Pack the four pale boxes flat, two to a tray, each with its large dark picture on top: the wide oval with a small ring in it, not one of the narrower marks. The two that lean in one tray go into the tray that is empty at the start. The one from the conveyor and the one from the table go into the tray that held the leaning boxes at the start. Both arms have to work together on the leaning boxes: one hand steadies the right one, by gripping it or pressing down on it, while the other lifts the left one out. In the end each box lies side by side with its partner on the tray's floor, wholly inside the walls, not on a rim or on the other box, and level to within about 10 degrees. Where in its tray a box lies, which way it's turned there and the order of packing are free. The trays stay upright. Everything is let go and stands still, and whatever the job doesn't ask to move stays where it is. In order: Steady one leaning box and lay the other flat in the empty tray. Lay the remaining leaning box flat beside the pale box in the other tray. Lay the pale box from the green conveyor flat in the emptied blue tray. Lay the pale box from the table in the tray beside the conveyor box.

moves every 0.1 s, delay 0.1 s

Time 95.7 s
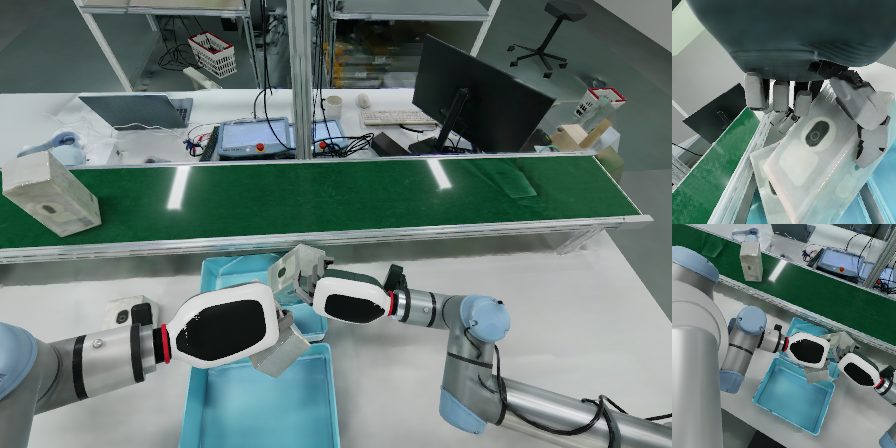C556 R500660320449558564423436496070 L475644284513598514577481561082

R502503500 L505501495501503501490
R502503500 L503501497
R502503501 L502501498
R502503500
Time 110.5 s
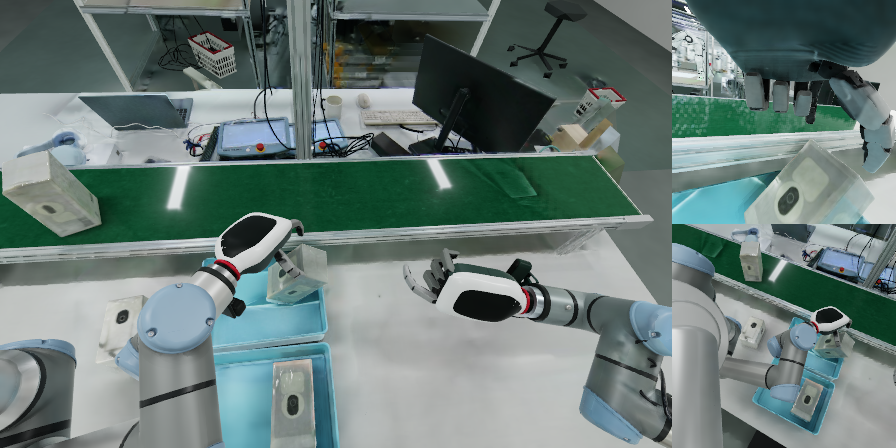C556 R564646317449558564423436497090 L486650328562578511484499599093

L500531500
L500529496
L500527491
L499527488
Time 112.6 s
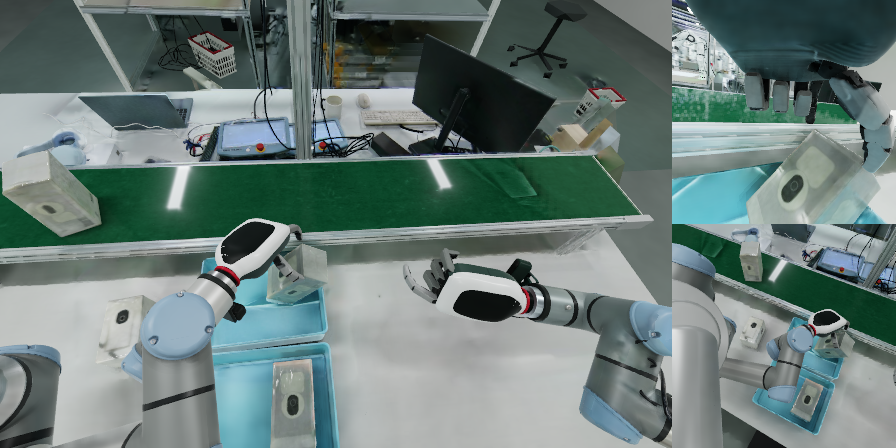C556 R564646317449558564423436497090 L485651328564576512484499599093

L504483501502500492500
L503490501501500495500
L501495500
hold
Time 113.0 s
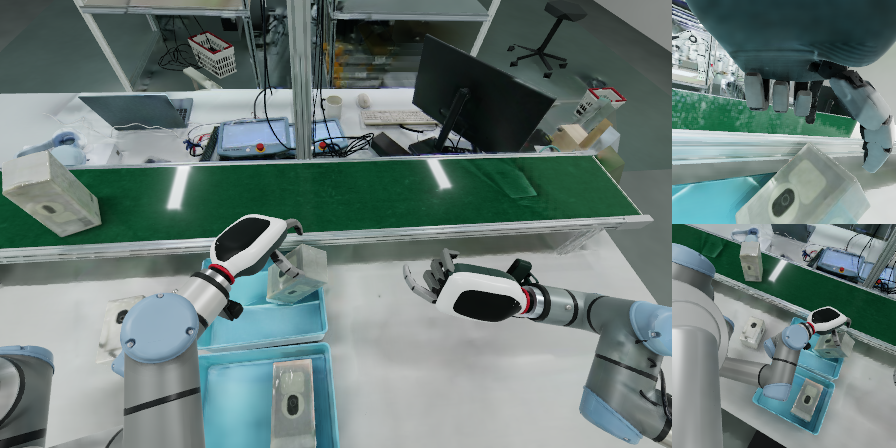C556 R564646317449558564423436497090 L486647328569571513484498599093

hold
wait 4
L500508500
L500516501
L500523501
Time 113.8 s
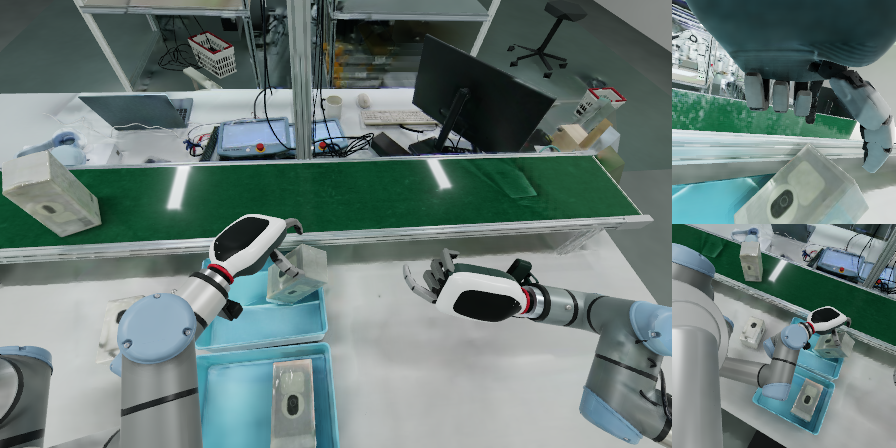C556 R564646317449558564423436497090 L486647328570571513484499599093

L500528500
L501531500
L501532499
L501530495
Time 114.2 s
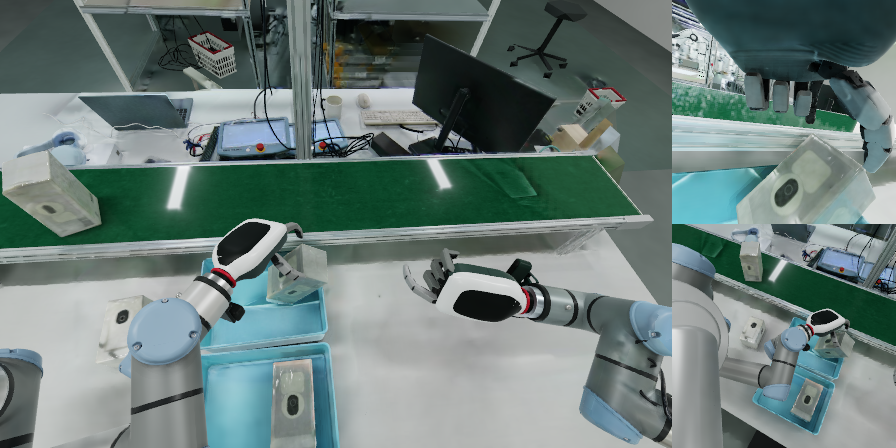C556 R564646317449558564423436497090 L486653328570571513484499599093

L501527491
L500527488
L500500500500500500500
hold
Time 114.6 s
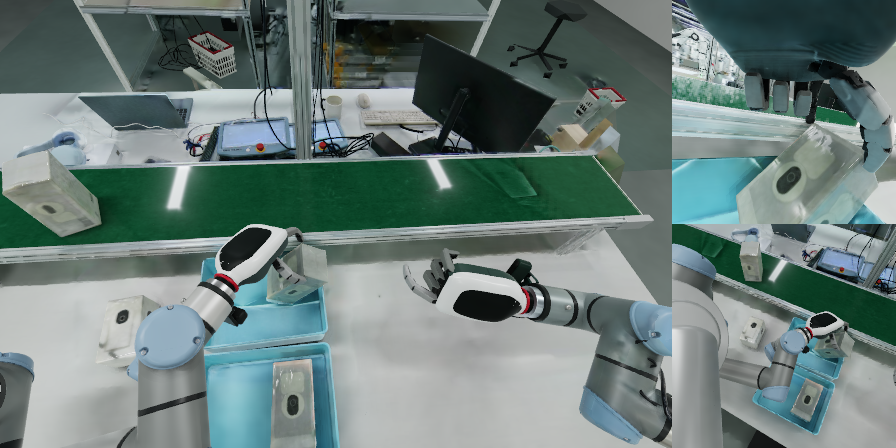C556 R564646317449558564423436497090 L486656328571569514483498598093

L500498501
L501491505
L501491505
L501493504
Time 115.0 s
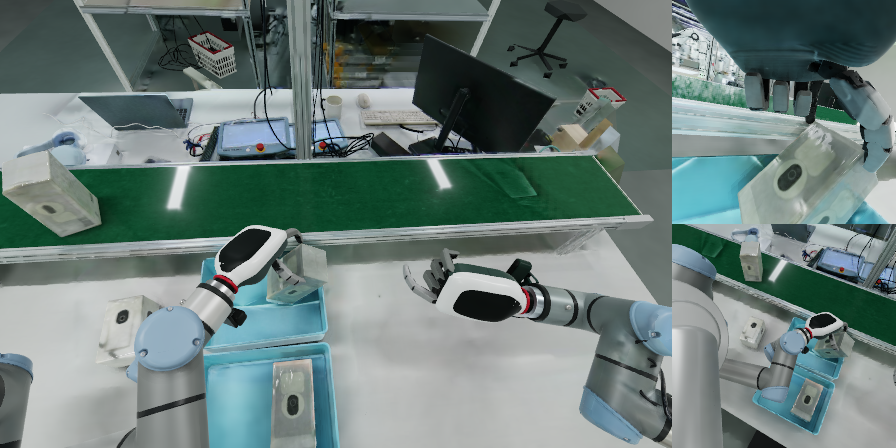C556 R564646317449558564423436497090 L486656328570570513483498599093

L501495502
L501497501
L501498501
hold
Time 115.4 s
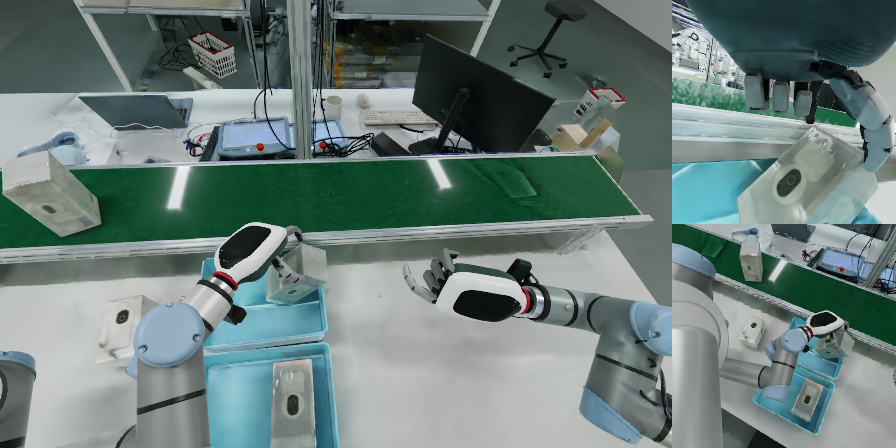C556 R564646317449558564423436497090 L486655328570570513483498599093

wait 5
L493493498
L487486497
L493477498500499501500
L501472499499499502500
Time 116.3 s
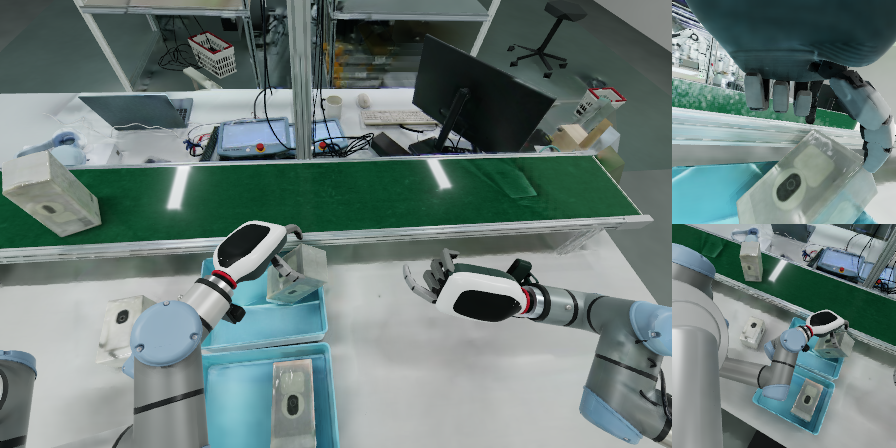C556 R564646317449558564423436497090 L485653328570570513483498599093

L505477500
L506483500
L504490500
L502495500
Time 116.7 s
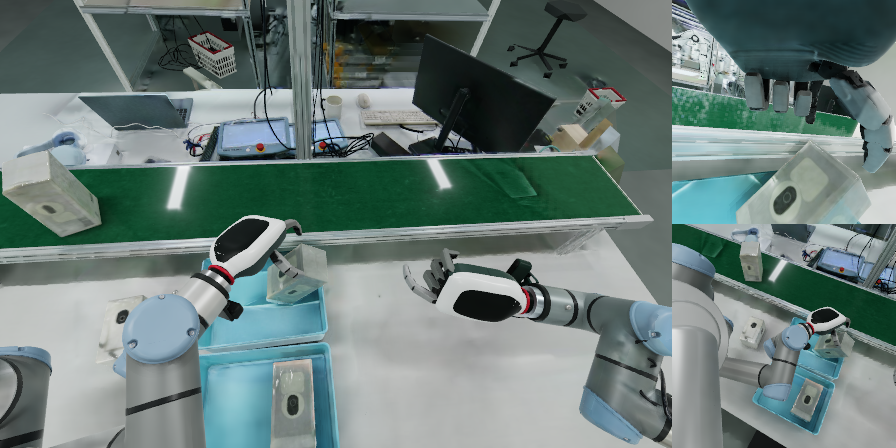C556 R564646317449558564423436497090 L486648328569571513483499598093

L501497500
hold
hold
hold
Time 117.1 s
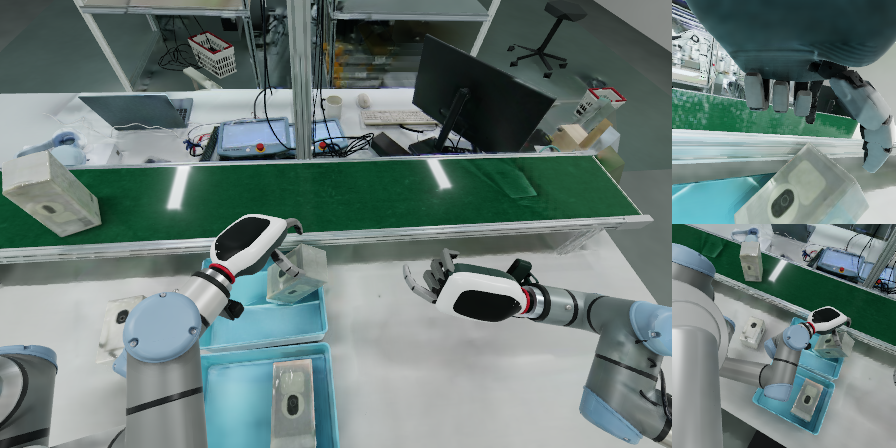C556 R564646317449558564423436497090 L486647328569572513483499598093

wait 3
L500508500
L500516499500499501500
L500523499
L500529499
L500531499
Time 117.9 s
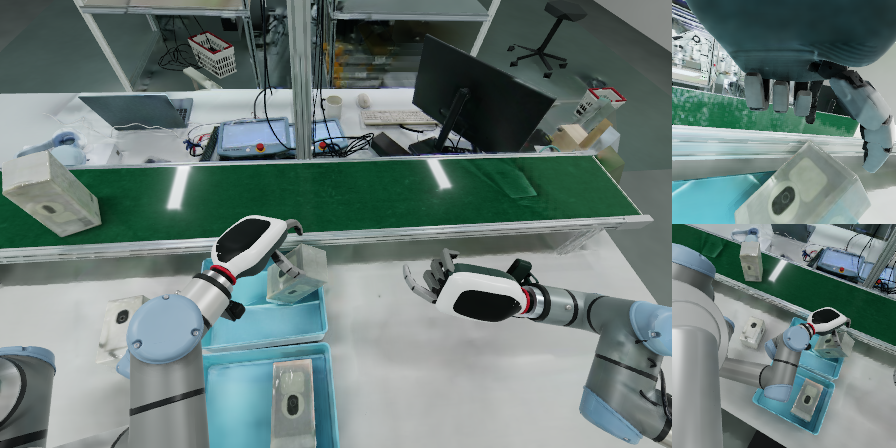C556 R564646317449558564423436497090 L486650328569572514482499598093

L500533499
L500530495
L500528490
L500527488
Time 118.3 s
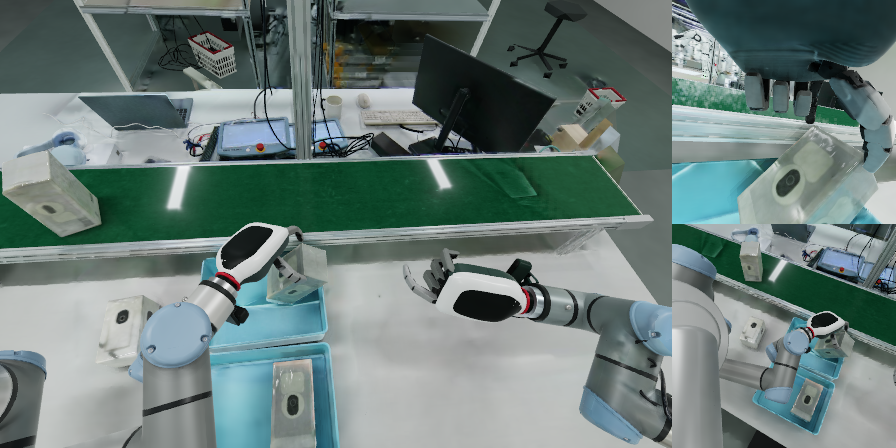C556 R564646317449558564423436497090 L486656328569571514481499598093

L500500500500500500500
L500500500
L501495504
L500495504
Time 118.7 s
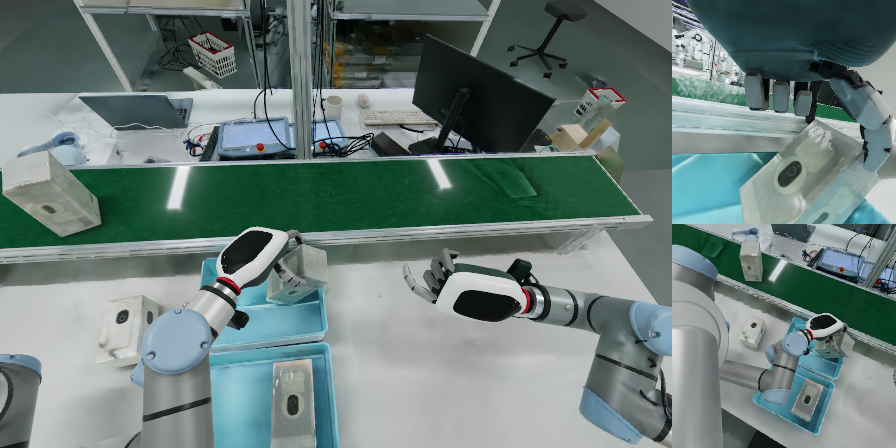C556 R564646317449558564423436497090 L486657327569571514481499598093

L500497502
L500498501
hold
hold
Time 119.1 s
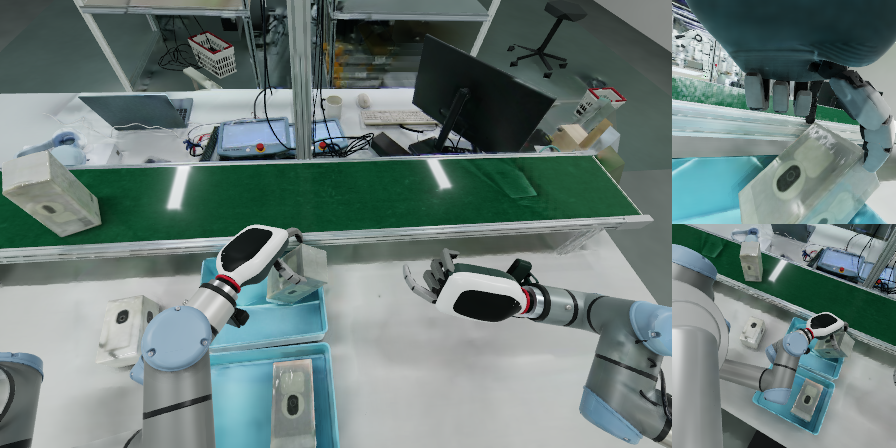C556 R564646317449558564423436497090 L486656328569571514481499598093

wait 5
L494493499
L488484497
L493475499500501500500
L501467501500502500500
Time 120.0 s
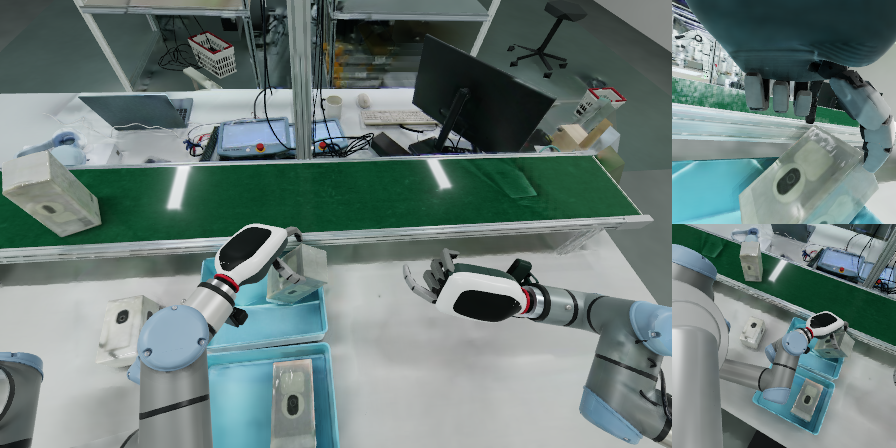C556 R564646317449558564423436497090 L485654327569571514481499598093

L504473502
L506480502
L504488501
L502494501
